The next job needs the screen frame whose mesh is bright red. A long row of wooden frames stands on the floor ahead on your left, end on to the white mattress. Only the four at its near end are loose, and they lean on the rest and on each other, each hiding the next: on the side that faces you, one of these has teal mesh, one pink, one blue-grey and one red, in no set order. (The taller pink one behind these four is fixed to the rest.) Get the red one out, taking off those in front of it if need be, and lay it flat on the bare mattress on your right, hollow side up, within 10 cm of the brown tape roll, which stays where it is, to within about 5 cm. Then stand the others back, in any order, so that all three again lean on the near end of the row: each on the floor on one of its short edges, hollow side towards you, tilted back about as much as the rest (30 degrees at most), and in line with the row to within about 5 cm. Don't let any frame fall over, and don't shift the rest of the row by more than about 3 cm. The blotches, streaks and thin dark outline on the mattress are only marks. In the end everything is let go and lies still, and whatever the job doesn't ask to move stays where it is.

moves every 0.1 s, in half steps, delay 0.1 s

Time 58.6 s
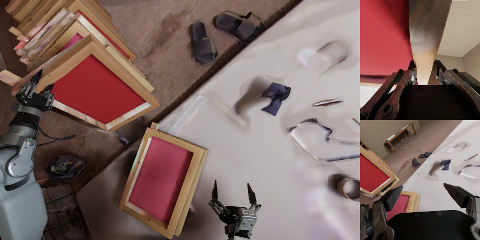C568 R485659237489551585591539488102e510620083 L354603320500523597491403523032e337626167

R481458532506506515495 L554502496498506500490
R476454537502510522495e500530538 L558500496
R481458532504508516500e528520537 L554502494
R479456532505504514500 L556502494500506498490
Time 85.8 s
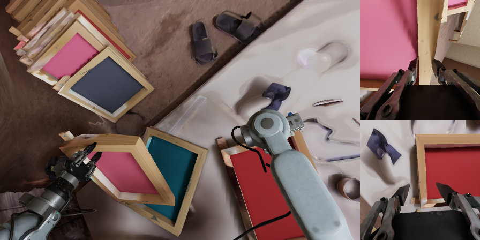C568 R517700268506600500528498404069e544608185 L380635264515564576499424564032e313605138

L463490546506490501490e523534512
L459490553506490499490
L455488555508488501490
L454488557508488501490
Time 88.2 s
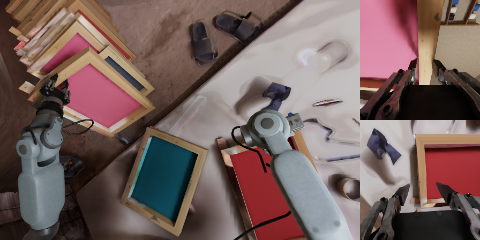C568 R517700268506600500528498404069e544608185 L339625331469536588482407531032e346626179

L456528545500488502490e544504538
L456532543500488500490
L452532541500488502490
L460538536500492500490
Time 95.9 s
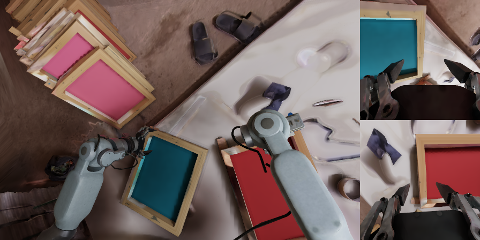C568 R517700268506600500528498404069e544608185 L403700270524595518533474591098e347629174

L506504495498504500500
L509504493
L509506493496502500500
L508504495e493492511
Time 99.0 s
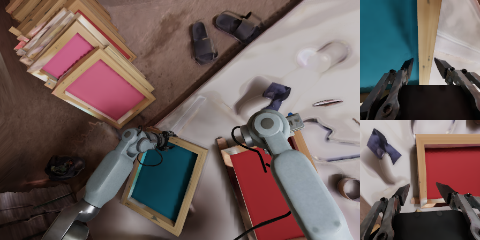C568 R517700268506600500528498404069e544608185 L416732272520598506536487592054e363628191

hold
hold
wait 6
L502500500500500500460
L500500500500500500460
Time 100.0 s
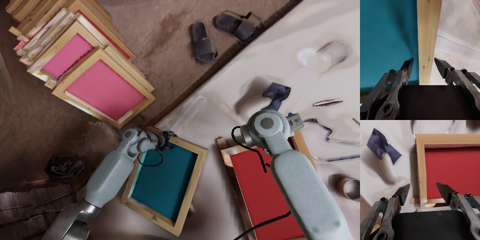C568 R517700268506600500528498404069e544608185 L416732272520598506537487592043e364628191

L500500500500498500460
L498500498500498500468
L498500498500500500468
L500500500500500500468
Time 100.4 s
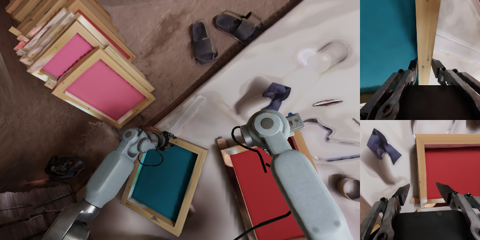C568 R517700268506600500528498404069e544608185 L416732272520598506536487592032e363628191

L500490498502500498490
L500480498504500498490
L498452498512500495490
L502426498519500492490
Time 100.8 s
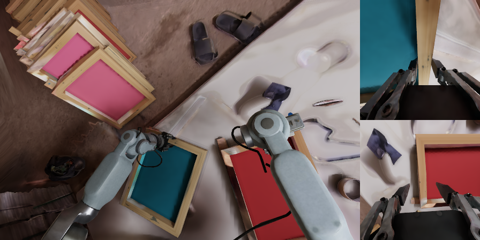C568 R517700268506600500528498404069e544608185 L415728271521597509536483592032e358628187

L503404492525500489490
L507392487527502487490
L506386481529502487490
L504386477529502487490
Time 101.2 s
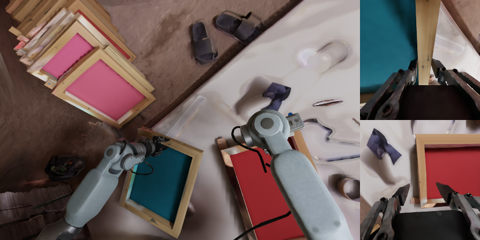C568 R517700268506600500528498404069e544608185 L413712269526594524534468588032e346628175

L501390470529502487490
L496390464529502487490
L493394456529502487490
L493396454529502487490
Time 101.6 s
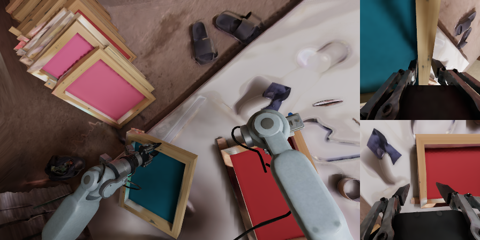C568 R517700268506600500528498404069e544608185 L411692263533585542531448580032e331623159

L491400449529502487490
L488404447527500487490e446444407
L483414452525498489490e455442414
L480418460523498490490
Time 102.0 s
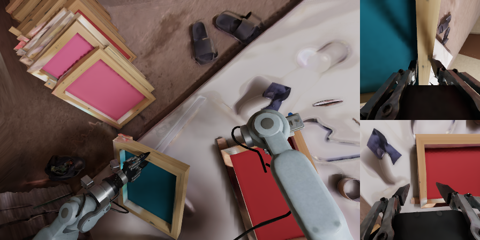C568 R517700268506600500528498404069e544608185 L408674253539572557526432568032e319612142

L467432487519492492490
L461442510515486494490
L459450528514484497490
L460454538512482497490
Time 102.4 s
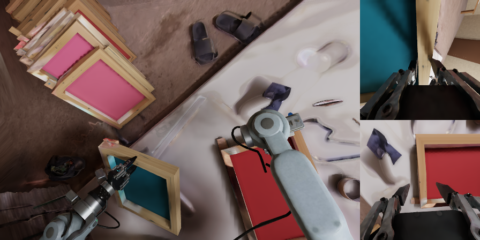C568 R517700268506600500528498404069e544608185 L400663251538563568519423561032e313603132

L456454543512480497490
L458452543514480497490
L479466526510490497490
L478466524508490497490
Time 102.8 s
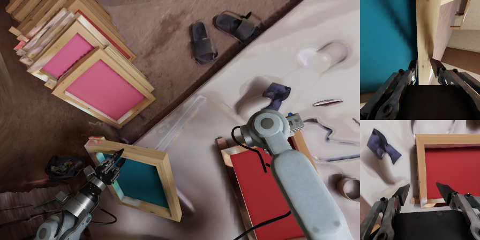C568 R517700268506600500528498404070e544608185 L391657258529558576510419558032e314604129

L467460532510484497490
L462452536514480499490
L465454534514480499490
L480464524510488499490
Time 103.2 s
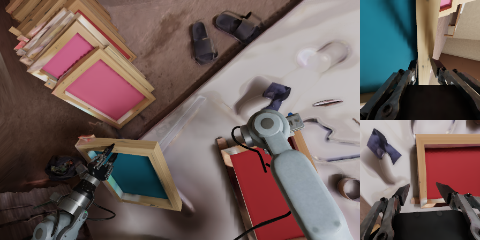C568 R517700268506600500528498404070e544608185 L384652263520554582503416555032e315605128

L490468517508492499490
L495474513506496499490e511514493
L503480508e511512493
L503482506
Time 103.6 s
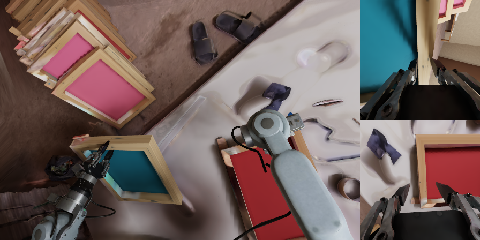C568 R517700268506600500528498404070e544608185 L381650265515552584500415553032e317608128

L501484506
L503484506
L503484506
L503486506
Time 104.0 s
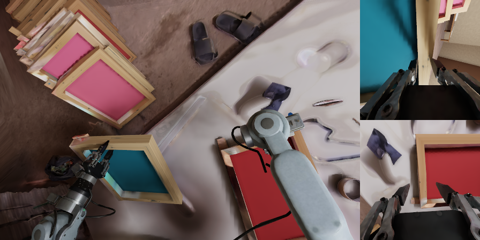C568 R517700268506600500528498404070e544608185 L381649265515552584500415552032e318608127

L500490504
L500496502
hold
hold
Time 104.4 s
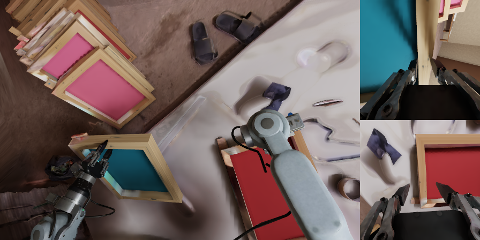C568 R517700268506600500528498404070e544608185 L381648266516551585500414551032e318608127

hold
L493498507502498500490
L486494516504496500490
L471488533506492499490
L461482546508488501490
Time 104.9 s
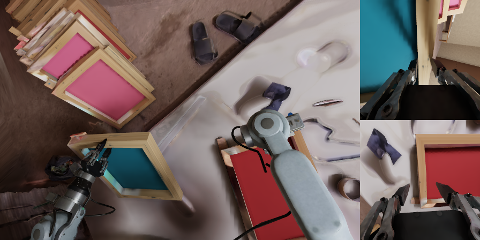C568 R517700268506600500528498404070e544608185 L379647269514549586498413549032e319610128

L453480553510486501490
L455482553510486501490e526534515
L455486553510486501490e530538517
L455482555510486501490
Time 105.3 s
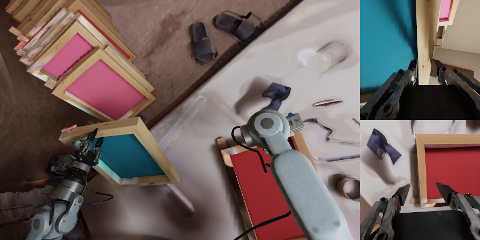C568 R517700268506600500528498404070e544608185 L372643278506543590495410543032e322614131

L455480555512486503490
L457482555512486503490
L461486554510484503490
L462486556510484503490e544542534
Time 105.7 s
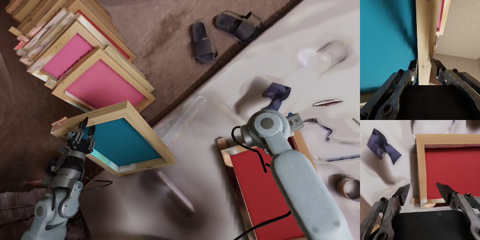C568 R517700268506600500528498404070e544608185 L363639289496536593492407535032e327620137

L466482558510486503490e550544535
L465486554510484501490
L466484556512484503490
L472486555511486505490
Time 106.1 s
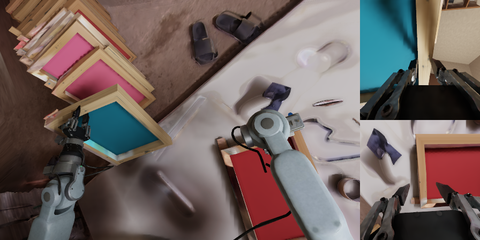C568 R517700268506600500528498404070e544608185 L355636301484527595490404525032e337628146

L474490555509486505490e553532545
L474488555511484505490e563534546
L472494555508484501490
L466492556506486503490
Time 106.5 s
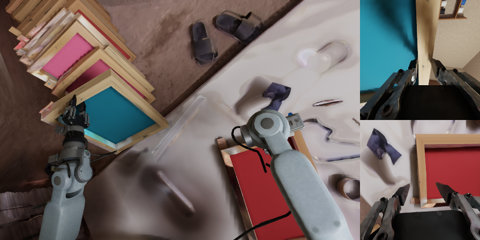C568 R517700268506600500528498404070e544608185 L351634310474521594491402519032e345633153

L463494554506488503490
L463498552504488502490e552514551
L457502551500488502490e554512551
L451504551500486498490
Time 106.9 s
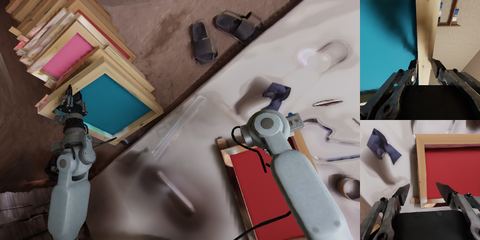C568 R517700268506600500528498404070e544608185 L344634321466518592491402515032e352635163

L447504550500488500490
L453506547500490500490
L460520540498492498490e525494544
L468530536498492498490e528496539
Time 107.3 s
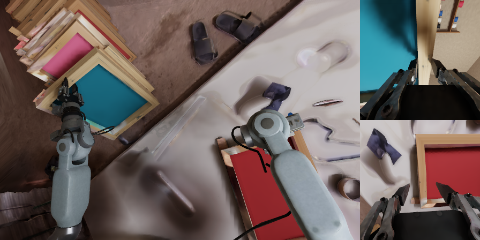C568 R517700268506600500528498404070e544608185 L335636330459519589489402516032e357634173

L475546529
L480554522498498500490
L484560518496500498490
L488554515
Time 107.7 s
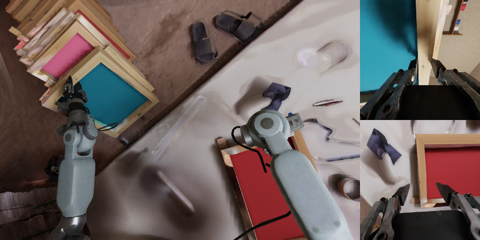C568 R517700268506600500528498404070e544608185 L331646335457520588488402517032e362634179

L489536511
L489528511498498498490
L491522513
L493514513500500498490
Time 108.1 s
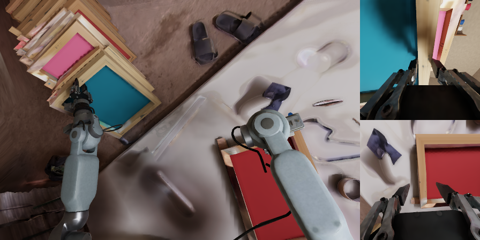C568 R517700268506600500528498404070e544608185 L329655337457523587487403519032e363633181

L493512511
L493508509
L495506509498500500490e487490511
L495506511e485490512
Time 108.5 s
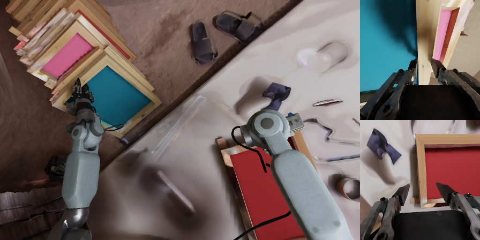C568 R517700268506600500528498404070e544608185 L328659339457524587485403520032e363632183

L495504511
L493504511500500500490
L497502506
L498500504
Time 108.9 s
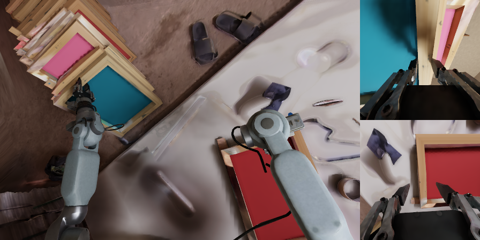C568 R517700268506600500528498404070e544608185 L327660340457525587485403520032e362631185

hold
hold
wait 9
L498498502500500500532
L498498502500500500532
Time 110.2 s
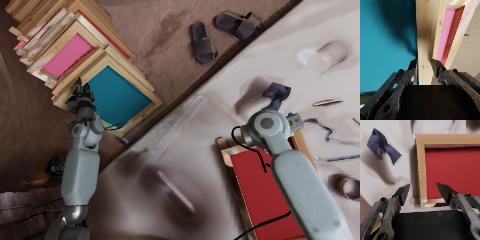C568 R517700268506600500528498404070e544608185 L327660341457524587485403520035e362631185

L498500502500500500528
L498512496498500498510
L500512496
L500510496
